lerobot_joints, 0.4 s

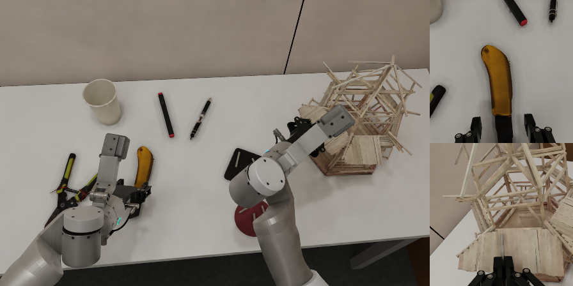R joints 36 -10 -22 -81 33 13 -79, 595 -200 185, 69 -58 -43, -72 -64 -27, 3. L joints -37 51 48 -109 -93 39 50, 503 207 72, 64 -9 -76, -13 -99 1, 51. Camera 181 21 870, 48 0 -88, 1 -100 1
{"right_j1.pos": 36.5, "right_j2.pos": -9.8, "right_j3.pos": -22.3, "right_j4.pos": -81.1, "right_j5.pos": 33.3, "right_j6.pos": 13.0, "right_j7.pos": -79.5, "right_grip.pos": 4, "left_j1.pos": -37.3, "left_j2.pos": 50.6, "left_j3.pos": 48.1, "left_j4.pos": -109.0, "left_j5.pos": -93.0, "left_j6.pos": 38.6, "left_j7.pos": 50.5, "left_grip.pos": 70}

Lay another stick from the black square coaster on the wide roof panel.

{"right_j1.pos": 38.8, "right_j2.pos": -9.6, "right_j3.pos": -20.4, "right_j4.pos": -77.5, "right_j5.pos": 33.2, "right_j6.pos": 10.8, "right_j7.pos": -79.0, "right_grip.pos": 0, "left_j1.pos": -37.3, "left_j2.pos": 50.6, "left_j3.pos": 48.1, "left_j4.pos": -109.0, "left_j5.pos": -93.0, "left_j6.pos": 38.6, "left_j7.pos": 50.5, "left_grip.pos": 72}
